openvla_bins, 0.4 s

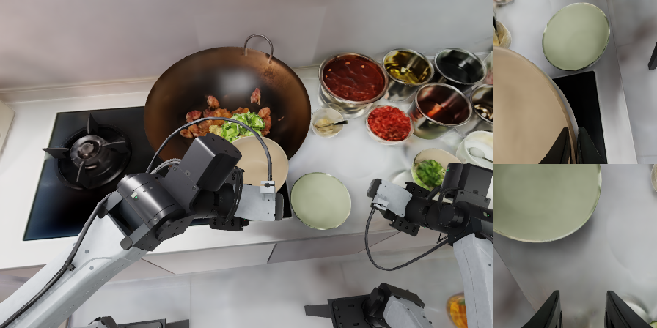R 325 91 668, -27 -6 96, 38 -92 6, 30. L 13 68 541, 58 10 81, -1 99 -12, 7. Camera 783, 0 -46 -89

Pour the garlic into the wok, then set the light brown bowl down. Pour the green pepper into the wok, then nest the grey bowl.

163 121 127 126 134 142 78 161 141 137 129 127 139 0
